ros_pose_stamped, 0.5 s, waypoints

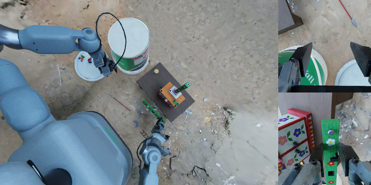R 355 -121 221, 58 28 -76, -78 -6 -62, 22. L 300 302 318, -2 -32 -95, -94 34 -9, 59. Camera 274 3 1205, 9 11 -99, 77 -64 0
right_pose: {position: {x: 0.3555, y: -0.1205, z: 0.2210}, orientation: {x: -0.714, y: 0.609, z: -0.139, w: 0.315}}
right_gripper: {position: 0.0217}
left_pose: {position: {x: 0.3002, y: 0.3022, z: 0.3182}, orientation: {x: 0.561, y: -0.812, z: 0.127, w: 0.101}}
left_gripper: {position: 0.0589}

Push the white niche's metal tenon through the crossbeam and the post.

right_pose: {position: {x: 0.4164, y: -0.1177, z: 0.3399}, orientation: {x: -0.659, y: 0.523, z: -0.291, w: 0.456}}
right_gripper: {position: 0.0000}
left_pose: {position: {x: 0.2532, y: 0.4605, z: 0.1977}, orientation: {x: 0.483, y: -0.875, z: 0.039, w: 0.011}}
left_gripper: {position: 0.0597}
